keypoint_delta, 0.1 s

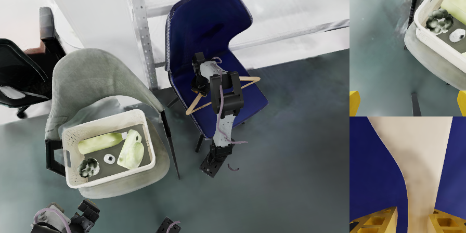R 132 1053 483, 2 100 -5, 85 -4 -52, 24. L -308 747 -88, -36 89 28, 60 0 80, 94. Camera 1046, 0 95 32, 100 0 0

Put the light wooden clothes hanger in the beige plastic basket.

R499456504520498503479501528 L500500500
